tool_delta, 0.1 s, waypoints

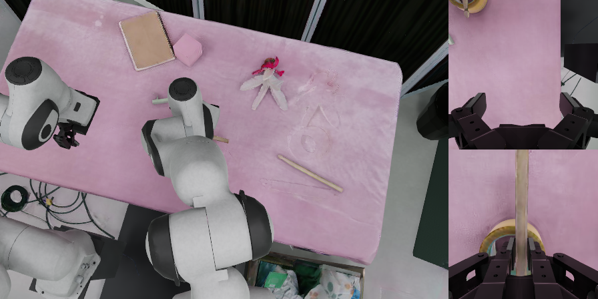R -104 1254 413, 0 100 1, -27 0 -96, 14. L -385 1054 355, 1 100 -2, -30 -1 -95, 85. Camera 1355, 0 96 27, 100 0 0

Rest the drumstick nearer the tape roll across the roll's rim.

R481480502499501503486
